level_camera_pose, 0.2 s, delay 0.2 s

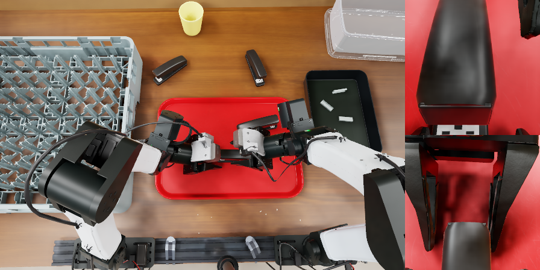R 88 721 181, -79 61 0, 0 0 100, 55. L 40 768 176, 87 49 -3, -3 -2 -100, 46. Camera 785, 0 95 31, 100 0 0
R522680295421561500500500600055 L510692294587549497497498400046

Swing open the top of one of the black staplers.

R520685295422563498501504600055 L512693295587549497498498400046
